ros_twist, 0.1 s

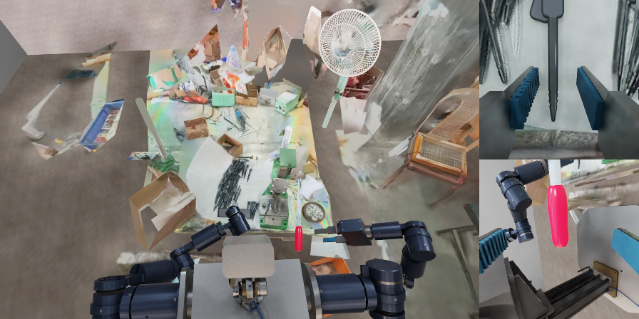R 213 -301 332, 13 84 -53, -9 -52 -85, 91. L 443 31 24, 34 -4 -94, -9 -100 0, 33. Camera -84 15 1323, 56 -1 -83, -5 -100 -2

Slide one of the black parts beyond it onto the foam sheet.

right_twist: {linear: {x: 0.000, y: 0.000, z: 0.000}, angular: {x: 0.00, y: 0.00, z: 0.00}}
right_gripper: {position: 0.092}
left_twist: {linear: {x: 0.008, y: 0.007, z: -0.008}, angular: {x: 0.00, y: 0.00, z: 0.00}}
left_gripper: {position: 0.019}
